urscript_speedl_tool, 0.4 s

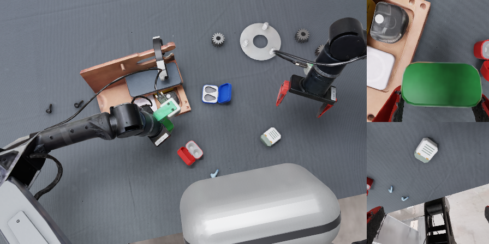R 295 820 241, -12 93 -35, 96 1 -30, 98. L -65 926 218, 27 95 17, 61 -3 -79, 58. Camera 1024, 0 97 25, 100 0 0

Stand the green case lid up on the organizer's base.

speedl(in_tool([0.000, 0.000, 0.000, 0.00, 0.00, 0.00]), a=5) # right
rq_move(0) # right
speedl(in_tool([-0.089, -0.093, -0.092, 0.48, 0.07, -0.78]), a=5) # left
rq_move(211) # left
